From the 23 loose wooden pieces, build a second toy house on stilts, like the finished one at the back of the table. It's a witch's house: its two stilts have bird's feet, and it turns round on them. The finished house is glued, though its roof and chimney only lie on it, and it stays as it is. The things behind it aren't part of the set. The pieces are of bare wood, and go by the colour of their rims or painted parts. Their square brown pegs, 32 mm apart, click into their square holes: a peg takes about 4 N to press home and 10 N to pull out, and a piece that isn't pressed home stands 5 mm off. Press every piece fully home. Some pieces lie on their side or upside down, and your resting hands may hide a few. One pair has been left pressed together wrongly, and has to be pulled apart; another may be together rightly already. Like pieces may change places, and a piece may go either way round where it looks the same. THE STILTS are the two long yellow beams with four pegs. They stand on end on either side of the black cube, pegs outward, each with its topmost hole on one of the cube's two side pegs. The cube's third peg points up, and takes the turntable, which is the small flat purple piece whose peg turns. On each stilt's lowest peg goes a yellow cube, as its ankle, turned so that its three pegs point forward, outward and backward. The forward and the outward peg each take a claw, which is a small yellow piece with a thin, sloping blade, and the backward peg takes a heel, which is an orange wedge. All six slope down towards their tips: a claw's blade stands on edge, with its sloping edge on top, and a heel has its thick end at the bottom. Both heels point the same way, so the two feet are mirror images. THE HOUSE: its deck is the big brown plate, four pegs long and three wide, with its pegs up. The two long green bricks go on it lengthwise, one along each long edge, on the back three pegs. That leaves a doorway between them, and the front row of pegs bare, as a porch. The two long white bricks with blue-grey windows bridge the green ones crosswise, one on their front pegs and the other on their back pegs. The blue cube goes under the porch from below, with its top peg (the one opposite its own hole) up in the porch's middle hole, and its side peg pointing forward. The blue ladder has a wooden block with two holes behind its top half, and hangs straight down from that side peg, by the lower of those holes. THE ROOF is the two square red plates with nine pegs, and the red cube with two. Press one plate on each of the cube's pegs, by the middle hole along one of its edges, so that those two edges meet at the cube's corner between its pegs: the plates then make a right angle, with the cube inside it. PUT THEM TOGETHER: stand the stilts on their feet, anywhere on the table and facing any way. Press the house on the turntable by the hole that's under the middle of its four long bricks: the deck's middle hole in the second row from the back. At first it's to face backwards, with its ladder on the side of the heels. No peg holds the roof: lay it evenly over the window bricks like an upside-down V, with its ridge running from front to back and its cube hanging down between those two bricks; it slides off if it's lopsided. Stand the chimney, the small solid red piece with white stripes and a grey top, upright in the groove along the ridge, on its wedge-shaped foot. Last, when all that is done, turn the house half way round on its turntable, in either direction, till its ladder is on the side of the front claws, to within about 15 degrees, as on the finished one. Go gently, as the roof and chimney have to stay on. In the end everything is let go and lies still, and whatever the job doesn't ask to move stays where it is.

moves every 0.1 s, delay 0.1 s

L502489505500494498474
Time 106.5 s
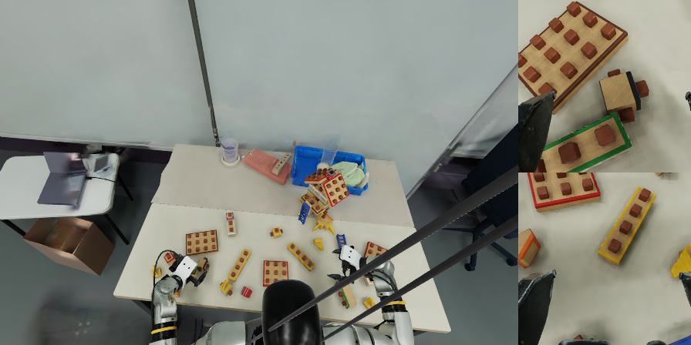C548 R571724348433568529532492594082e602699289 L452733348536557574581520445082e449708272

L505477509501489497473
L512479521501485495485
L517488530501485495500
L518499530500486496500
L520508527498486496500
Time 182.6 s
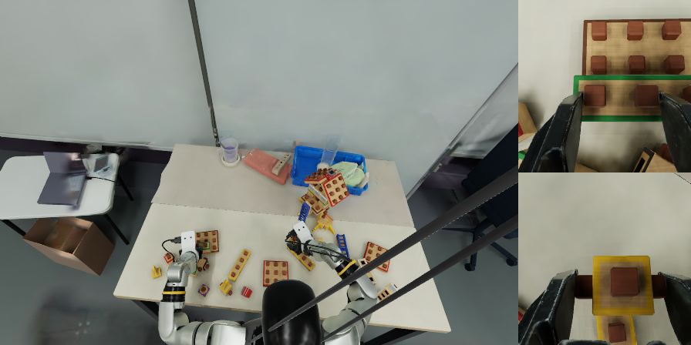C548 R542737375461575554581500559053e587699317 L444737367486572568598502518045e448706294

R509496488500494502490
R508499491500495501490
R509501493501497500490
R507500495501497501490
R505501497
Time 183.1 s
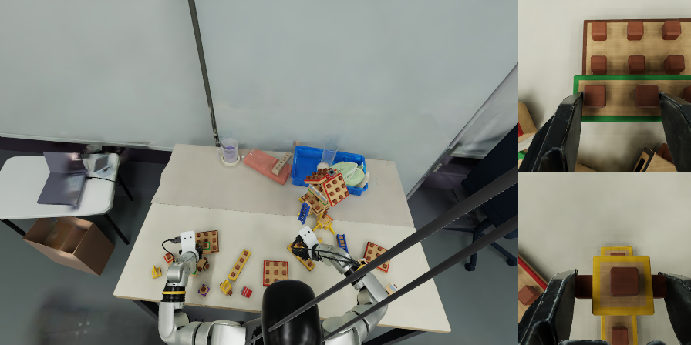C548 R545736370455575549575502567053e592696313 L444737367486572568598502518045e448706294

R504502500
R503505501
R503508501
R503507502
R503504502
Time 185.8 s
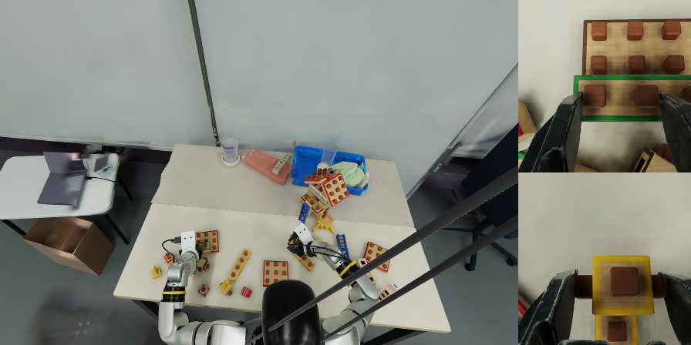C548 R541741375454574549575503566053e587700317 L444737367486572568598502518045e448706294

R498500502
R498499501
R497499500
R497499500
R498499500
hold
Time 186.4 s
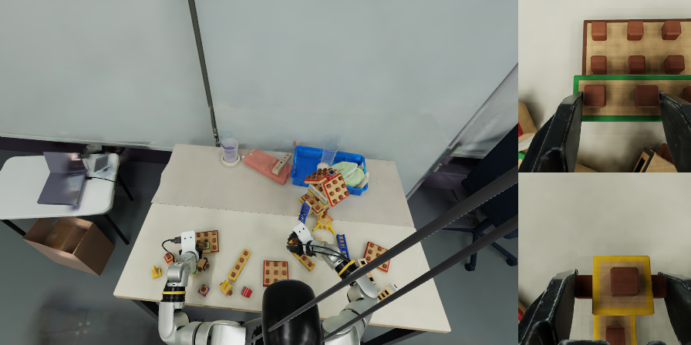C548 R541742376454574549575503566053e586700317 L444737367486572568598502518045e448706294

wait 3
R500500499
R500500498
R500501497
R501502497
R502503498
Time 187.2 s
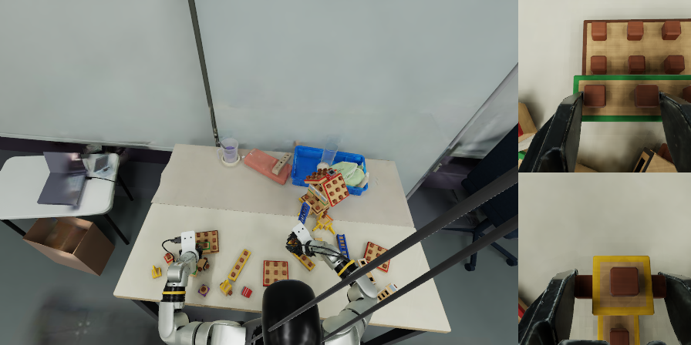C548 R540741376454574549574502567053e586700317 L444737367486572568598502518045e448706294

R503503499
R503503499
R503504499
R503505499
R502505500
R502505500
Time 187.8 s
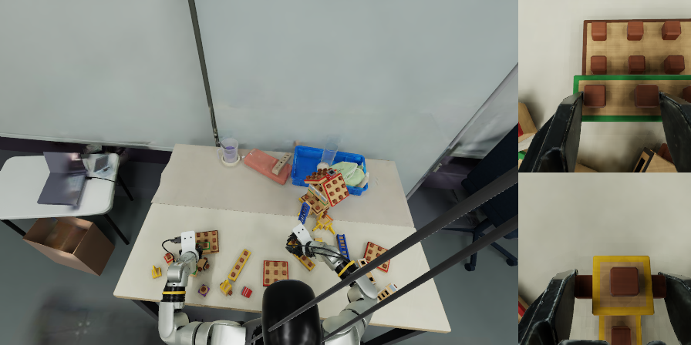C548 R540742375454574549574502567053e586700317 L444737367486572568598502518045e448706294

R502506500
R501507499
R502508498
R503508497498501499490
R503509496
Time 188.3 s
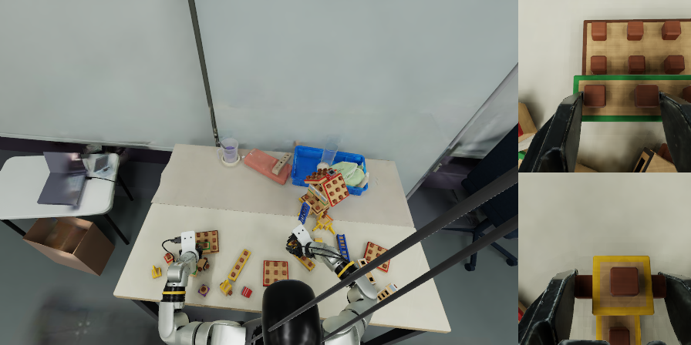C548 R540743375454574549574502567053e586701317 L444737367486572568598502518045e448706294

R504511495497501498490
R503512495497501499490
R503514495497501499490
R504516494496501498490
R505517492495501498490
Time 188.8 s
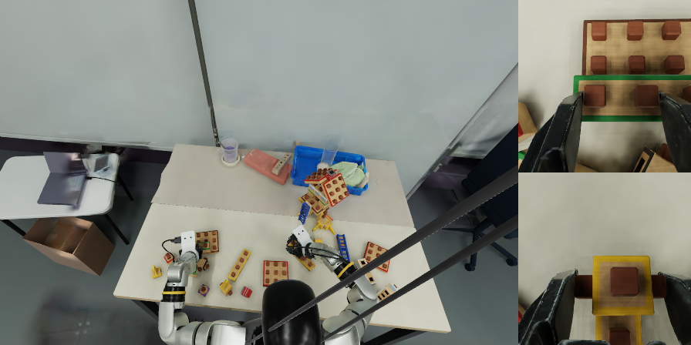C548 R540744375454574549575502566053e586701316 L444737367486572568598502518045e448706294

R507518491494501497490
R507519490494501497490
R508521488493501497490
R508523487492501496490
R500500500500500500490
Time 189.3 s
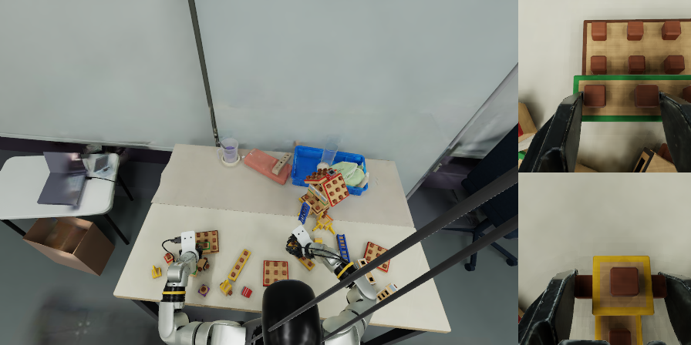C548 R540745376453573550575502567053e586702316 L444737367486572568598502518045e448706294

R500500500
R500503498
R501503498
R503507497498501499490
R504509495497501499490
R505511495496501498490
R505513494495500498490
R506516493495500498490
R506517492495499497490
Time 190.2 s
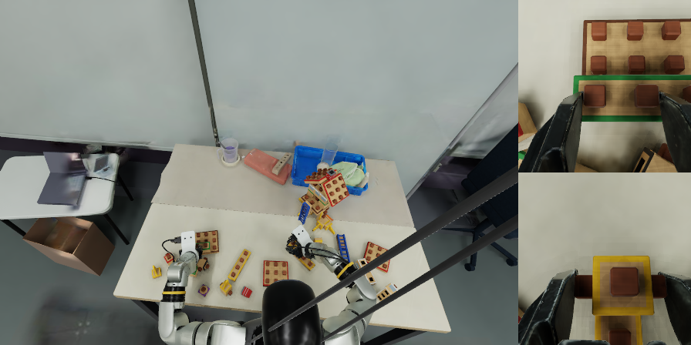C548 R540745376453573549574503567053e586702316 L444737367486572568598502518045e448706294

R506517491496499498490
R507518489497498500490
R507518490493499500490
R507518490489500499490
R507519490488505494490
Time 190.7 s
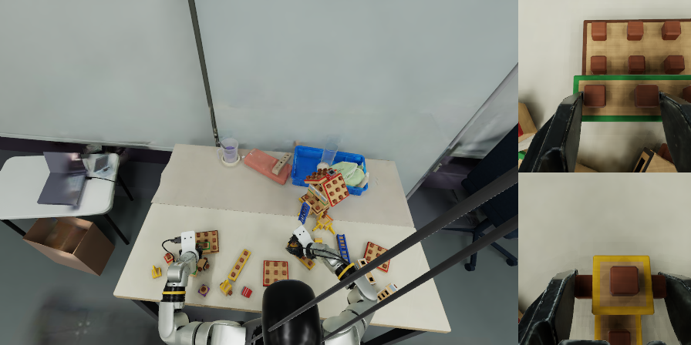C548 R540745376449571549572504569053e586702316 L444737367486572568598502518045e448706294

R507520489490510490490
R508521488495509491490
R509521487498506493490
R510522485497501498490
R511523485494498501490
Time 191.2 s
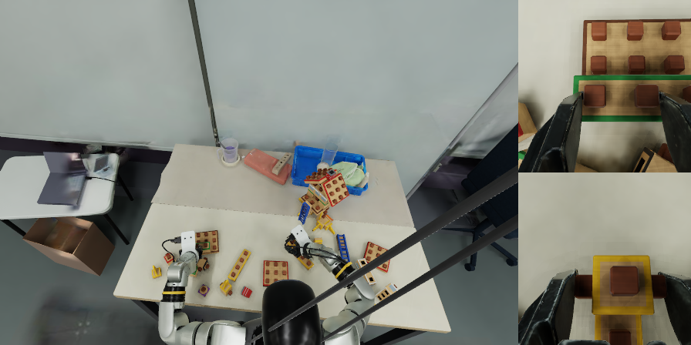C548 R540745377456572553577500564053e585702317 L444737367486572568598502518045e448706294

R510524485490498500490
R511525485486500497490
R511526484487501494490
R511527483489501493490
R510525484491502494490
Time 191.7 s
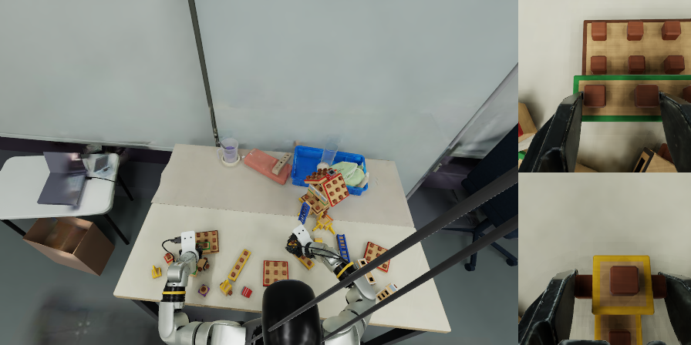C548 R540745377452572550575504566053e585702316 L444737367486572568598502518045e448706294

R509522486492501495490
R508519487493501496490
R507517488493501496490
R506515489494501496490
R506513491494501497490
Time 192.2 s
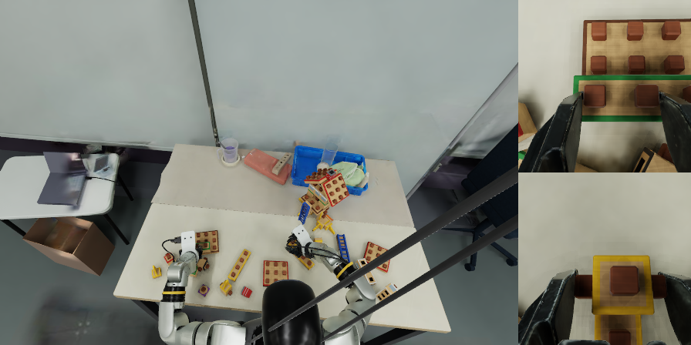C548 R540745377453572551575503566053e585702316 L444737367486572568598502518045e448706294

R506512492495501497490
R506511492495501497490
R505509494496501498490
R504506495497500498490
R503504497
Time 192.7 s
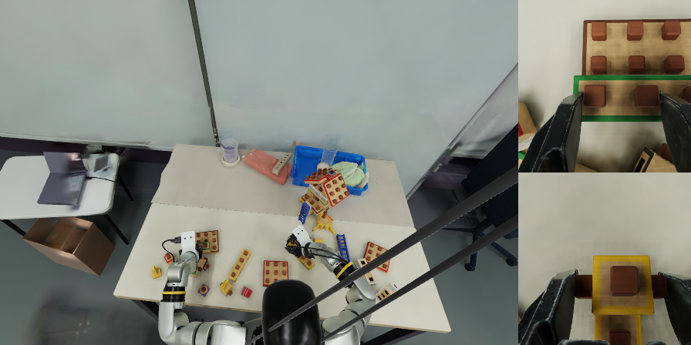C548 R540745377453572551575502566053e585702317 L444737367486572568598502518045e448706294

R502502498498500499490
R503503498
R502503498
R502503498
R502503498
R502503498
R502503498
R502503498
R502503498
R502503498
R502503499
R502503499
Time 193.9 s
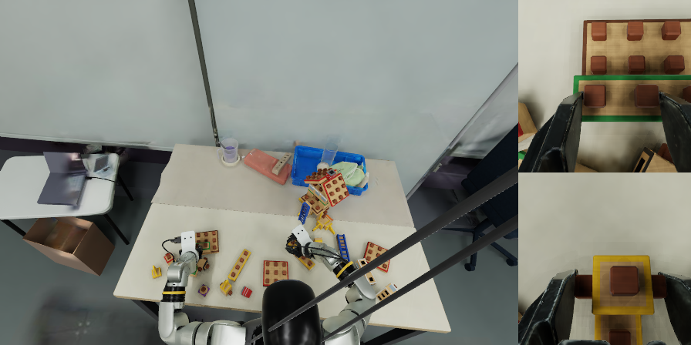C548 R540745376454573550575502567053e585702317 L444737367486572568598502518045e448706294

R502502499
R502502499
R501502499
R501502499
R501502499
R501502499
R501502499500500500520
R501502499500500500520
R506492493500500500516
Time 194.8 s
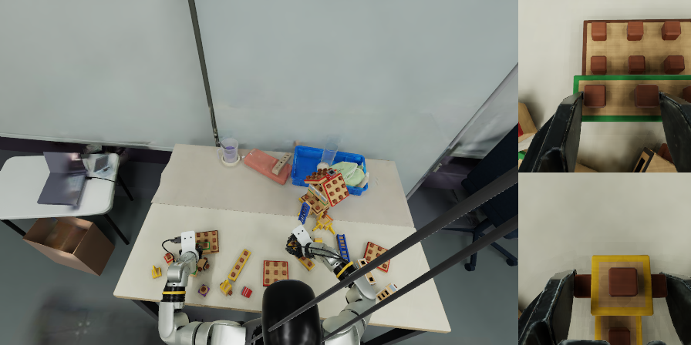C548 R541746375454575548575503566062e586702316 L444737367486572568598502518045e448706294

R506474493503499501500
R513472484504502501484
R516477478505504502484
R519479477506505502491
R517480479507504502500
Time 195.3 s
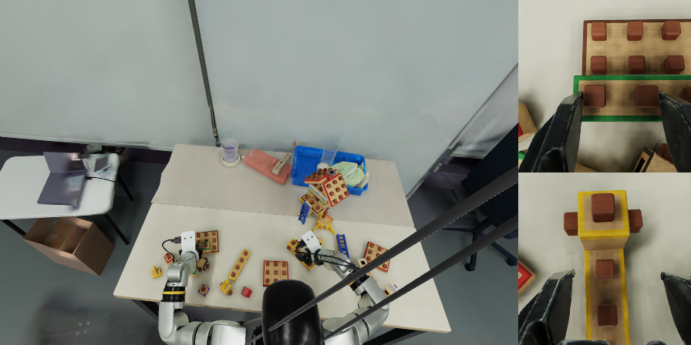C548 R551743367460577551579500562057e594699309 L444737367486572568598502518045e448706294

R518482480508505502500
R523485480509506502500
R511484491509504503500
R511483493510503503500
R516486489509504503500
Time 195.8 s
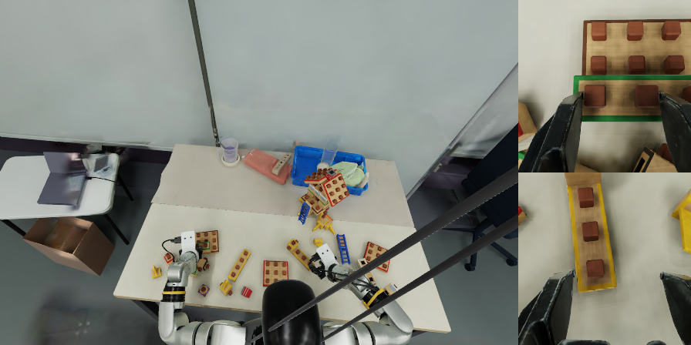C548 R562741357466574558584495555056e602694294 L444737367486572568598502518045e448706294

R525489481508505502500
R512486493508502502500
R513484495510501503500
R518486490509501503500
R527491480508502502500
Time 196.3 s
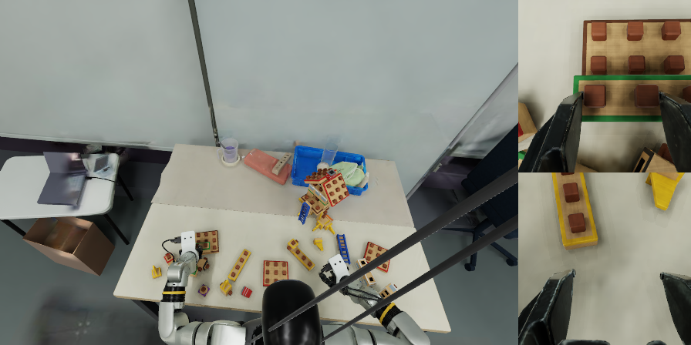C548 R572741347470572563588494548056e605686283 L444737367486572568598502518045e448706294

R514482498511500502500
R516481500512499502500
R522486492510499502500
R531491481508500502500
R520489492508499501500
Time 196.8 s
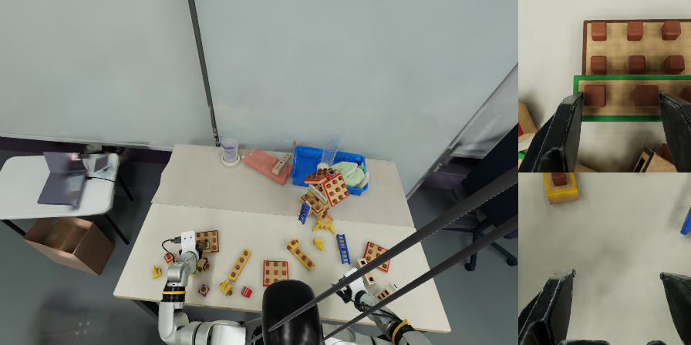C548 R583740338470568567589495545056e604680272 L444737367486572568598502517045e448706294

R520489491507498502500
R523493485506497503500
R532495477505498504500
R522496485504498502500
R522497483504497502500e495509487
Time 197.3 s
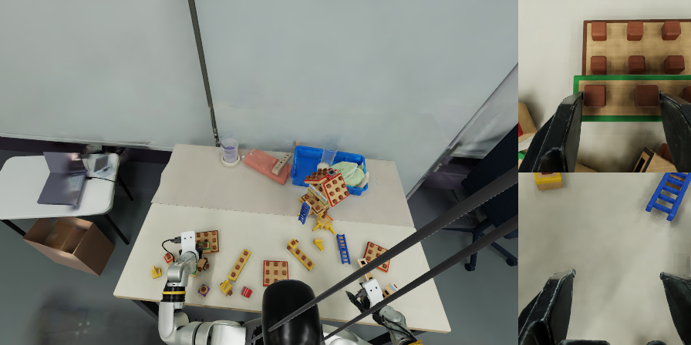C548 R593737332465560572588495546056e602682263 L444737367486572568598502517045e448706294

R525497479504496503500
R531498476503497504500
R523497482502497502500
R519498484502498502500
R517498484502498503500
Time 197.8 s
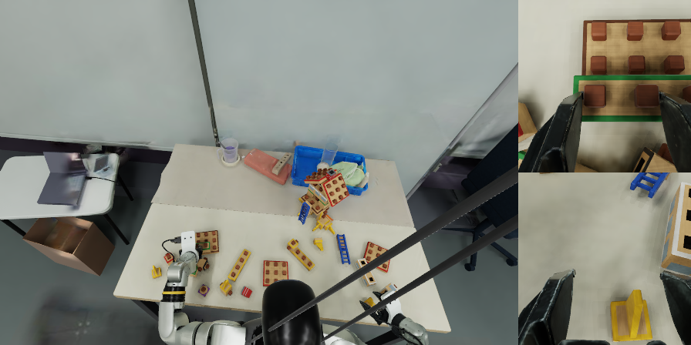C548 R602737325458556571586498551056e600687260 L444737367486572568598502517045e448706294

R517498486502499503500
R514499487501499503500
R511499489
R508499492
R507499493501500501500
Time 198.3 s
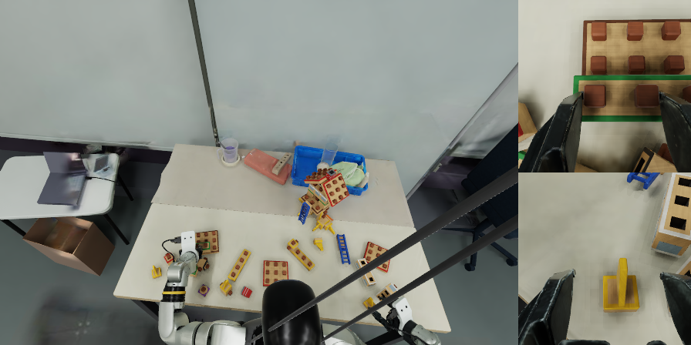C548 R608737320454553571584501554056e600690261 L444737367486572568598502517045e448706294

R507499493
R508499493
R508499492501500501500
R507499493
R506499494
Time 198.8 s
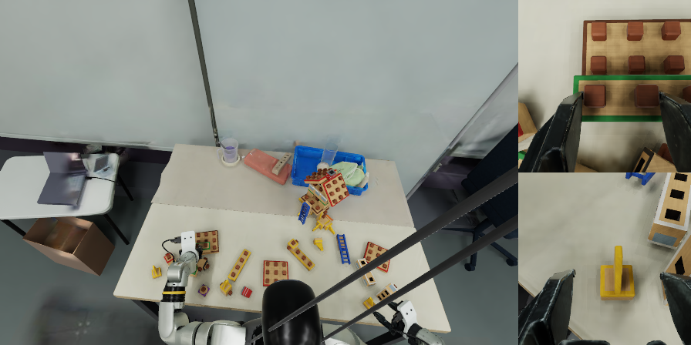C548 R610736318452552571583502555056e600692262 L444737367486572568598502517045e448706294

R503500495
R502499497
R501499498
R501499498
R501499498
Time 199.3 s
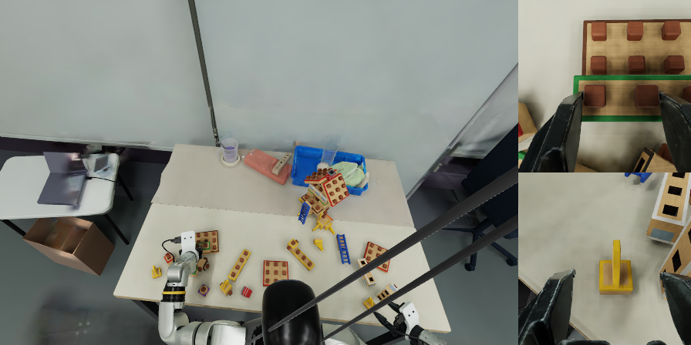C548 R611736317452552571583502555056e600693262 L444737367486572568598502517045e448706294

R501499498
R501500498
hold
hold
hold
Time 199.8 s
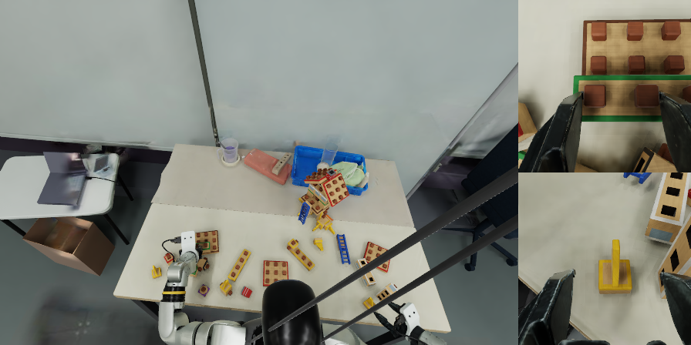C548 R611736317452551571584502555056e600693262 L444737367486572568598502517045e448706294

hold
R499509503500500500491
R497518506500499500491
R496523507500499500494
R496523505
R496519503
R497513502
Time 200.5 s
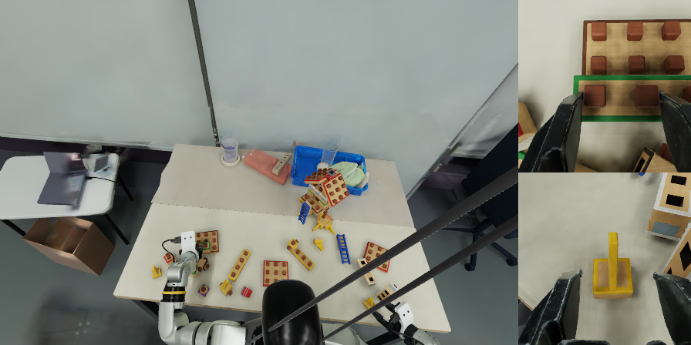C548 R610743320452549573584501554047e599699266 L444737367486572568598502517045e448706294

R497510502
R497509503
R496509504
R496508504
R496507504
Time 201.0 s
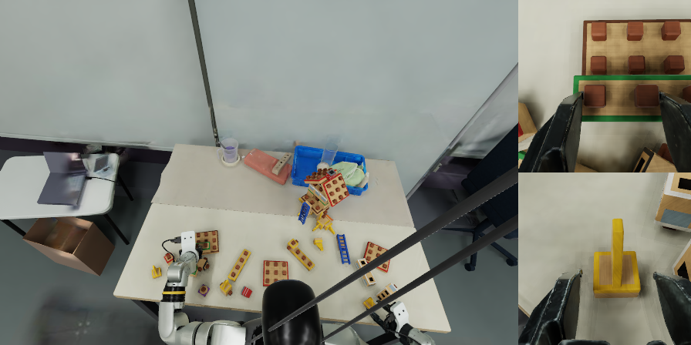C548 R609747321452550572584502554047e598702268 L444737367486572568598502517045e448706294

R496507505
R497505504
R498504503
R498502502
R498501502499499500460
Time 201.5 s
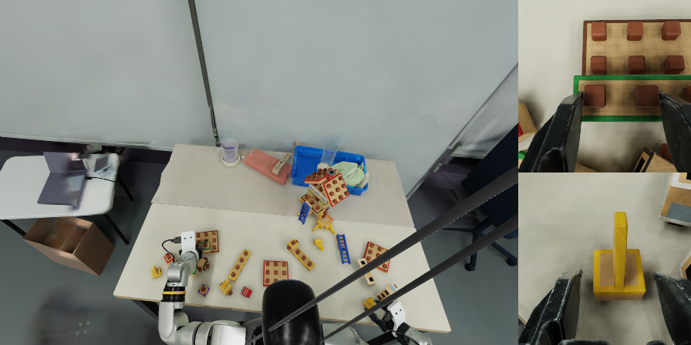C548 R608749322452551572584502554047e598704269 L444737367486572568598502517045e448706294

R498501502499499500460
R498500502500498500468
R499500501500499499471
R500500500499499499471
R500500500500500500471
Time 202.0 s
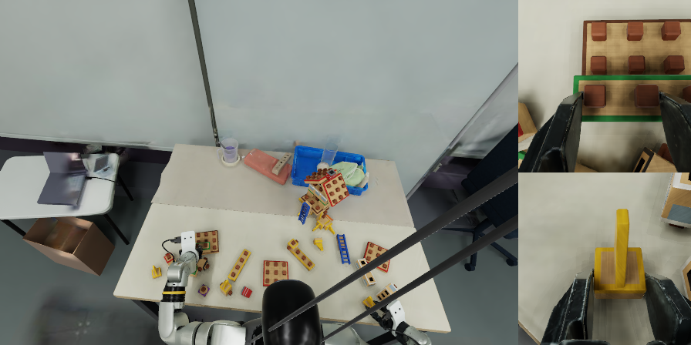C548 R608749323452551572584502555030e598704269 L444737367486572568598502517045e448706294

hold
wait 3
R500488501
R499477501
R498458503501499500490
R497445507503498501490
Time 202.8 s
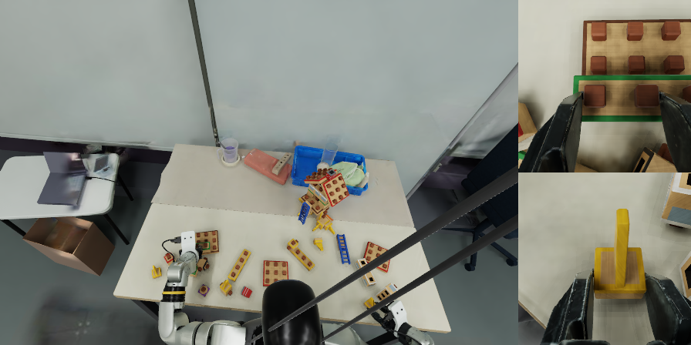C548 R608745321452553570584503555030e599699266 L444737367486572568598502517045e448706294

R484447520503497501490
R470455531504498502490
R463471536504498502490
R463482535504498501490
R467491531
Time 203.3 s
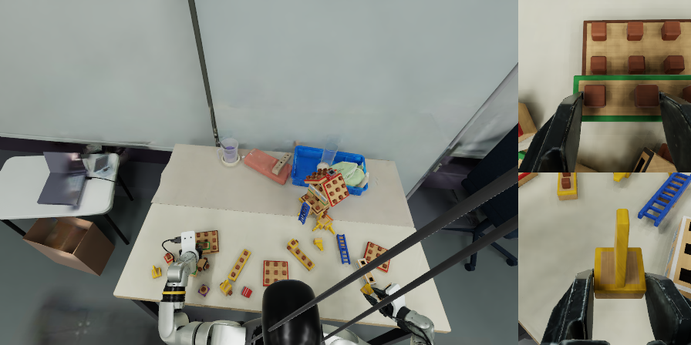C548 R599729329449552569581502558030e602683263 L444737367486572568598502517045e448706294

R468496528501499501490
R468497527
R468499526500499501490
R468500525
R468500525500499501490
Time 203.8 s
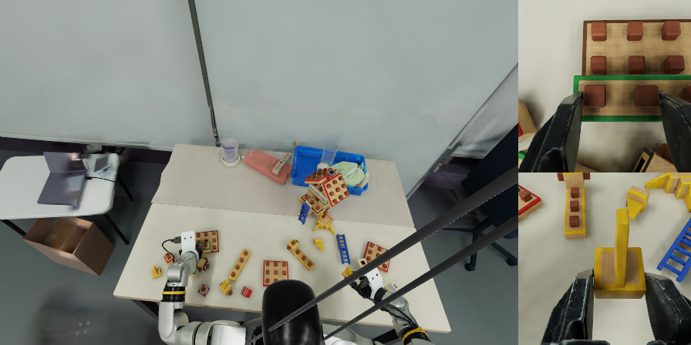C548 R585727341448551568580501560030e604681270 L444737367486572568598502517045e448706294

R468502523
R468502523499499501490
R467504523
R468504522498499500490
R469507520497498500490
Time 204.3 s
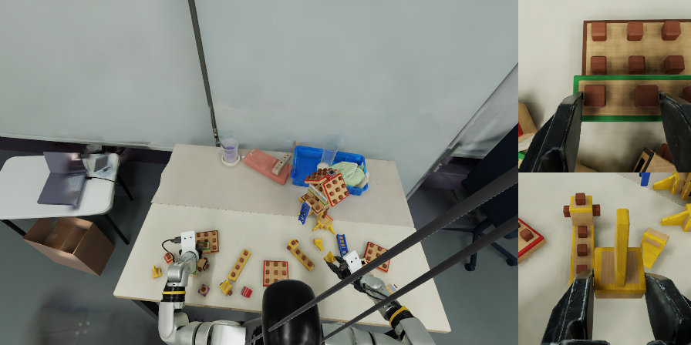C548 R570726354446549568578500562030e605684281 L444737367486572568598502517045e448706294

R469509519496498500490
R469507521497498499490
R470506522498498498490
R471507523498499497490
R472503524499499497490
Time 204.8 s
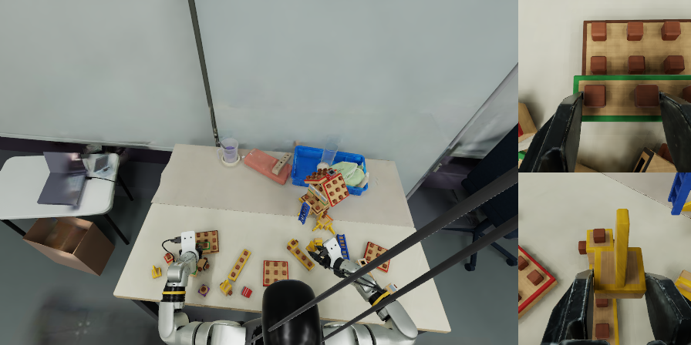C548 R555727364442549565576505564030e602694293 L444737367486572568598502517045e448706294

R473503524
R477502523501499498490
R481502520
R487499516
R489499514
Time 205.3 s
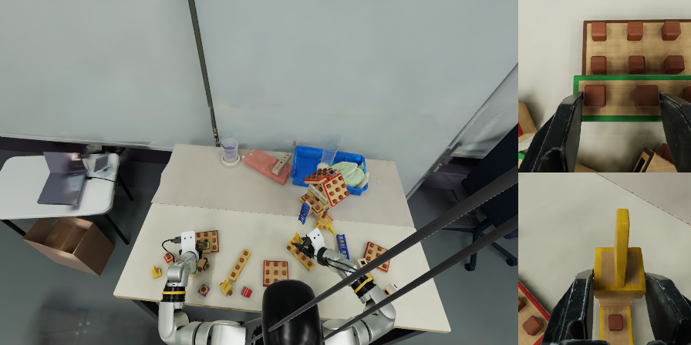C548 R544729373441551563575506566030e595701305 L444737367486572568598502517045e448706294

R490499512502499498490
R490498512502499499490
R492498511503499499490
R493496508503499499490
R495496506504499499490
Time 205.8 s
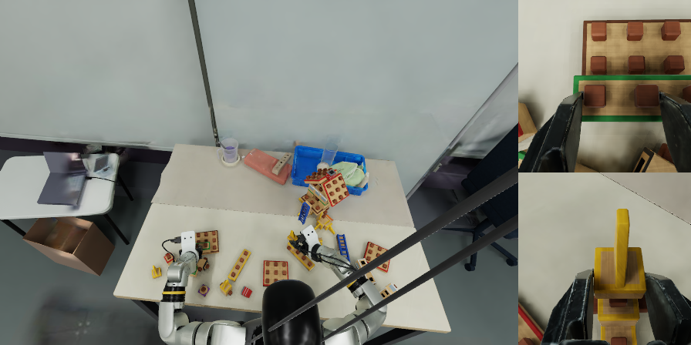C548 R540732376442553562575506566030e592703309 L444737367486572568598502517045e448706294

R497496506504499500490
R497497505504499500490
R497499504503500500490
R497497504503500500490
R497494504503499500490
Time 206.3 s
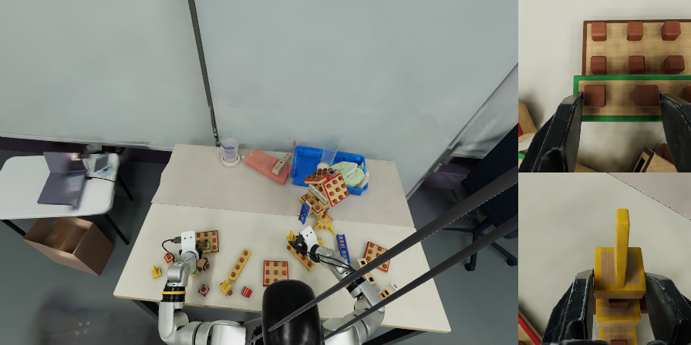C548 R540734376442553562575505566030e591704309 L444737367486572568598502517045e448706294

R498494503
R498494503
R498494503
R498494503
R498495503
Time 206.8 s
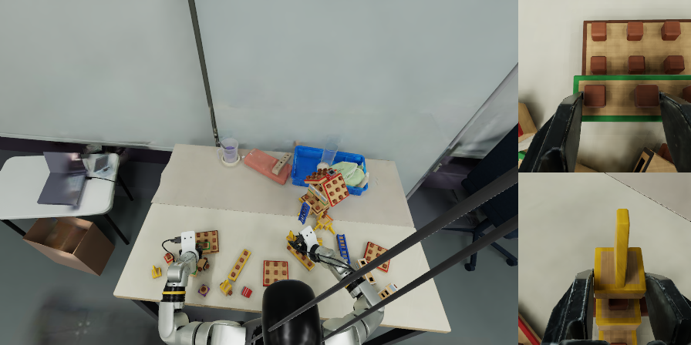C548 R540734377442552562575505566030e591704309 L444737367486572568598502517045e448706294

R498495502
R499496502
R499497501
R499497501
hold
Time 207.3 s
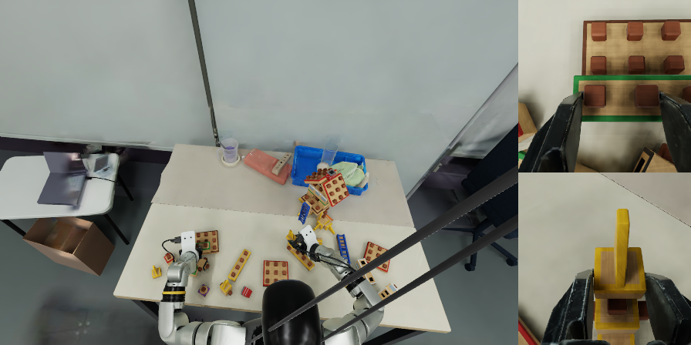C548 R539733377442552563575503566030e591704310 L444737367486572568598502517045e448706294

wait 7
R502501497
R504502495
R505503493499499499490
R505504495
R505504495
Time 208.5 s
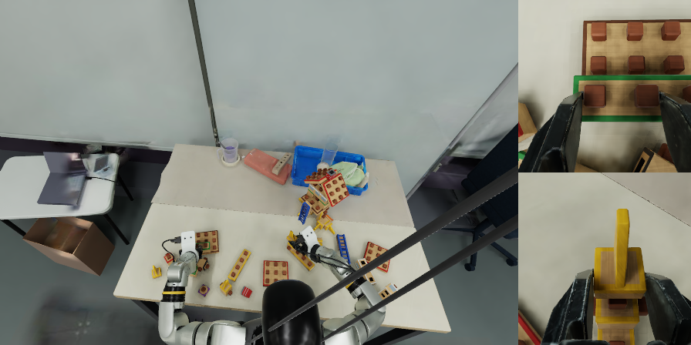C548 R540733376442552563574503567030e591704309 L444737367486572568598502517045e448706294

R505507494
R504506495
R503503497
R503502498
R503502499
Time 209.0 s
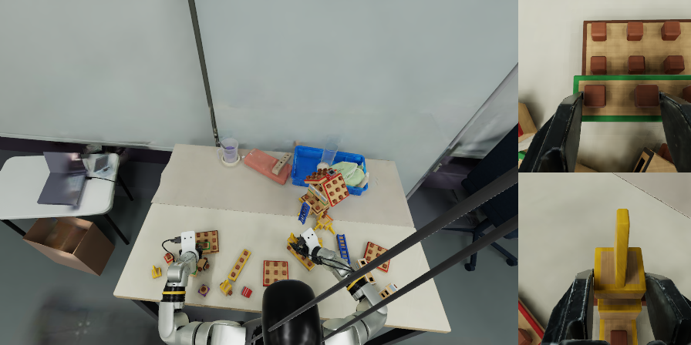C548 R541734375441552562574503567030e592704308 L444737367486572568598502517045e448706294

R502502499
R502503499
R502502499
R502502500
R501502500
